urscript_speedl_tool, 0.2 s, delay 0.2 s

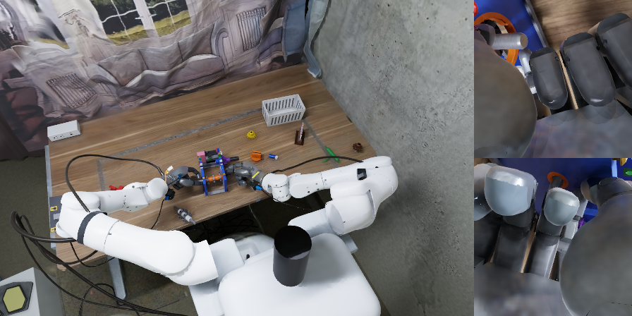R -49 1138 690, -98 20 -3, -15 -79 -59, 0, tips -40 -162 224, -40 -166 224, -8 -128 156, 13 -124 144, 20 -139 139. L -160 1169 656, 67 74 -9, -34 41 85, 31, tips -54 151 225, -52 189 225, -16 144 139, 0 148 130, 17 150 127. Camera 1238, 0 83 55, 100 0 0

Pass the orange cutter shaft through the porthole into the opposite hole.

speedl(in_tool([0.000, 0.000, 0.000, 0.00, 0.00, 0.00]), a=5) # right
rq_move(255) # right
set_thumb([0.000, 0.000, 0.000]) # right
set_index([0.000, 0.000, 0.000]) # right
set_middle([0.000, 0.000, 0.000]) # right
set_ring([0.000, 0.000, 0.000]) # right
set_little([0.000, 0.000, 0.000]) # right
speedl(in_tool([0.015, 0.003, -0.024, 0.00, 0.00, 0.00]), a=5) # left
rq_move(163) # left
set_thumb([0.000, 0.000, 0.000]) # left
set_index([0.000, 0.000, 0.000]) # left
set_middle([0.000, 0.000, 0.000]) # left
set_ring([0.000, 0.000, 0.000]) # left
set_little([0.000, 0.000, 0.000]) # left
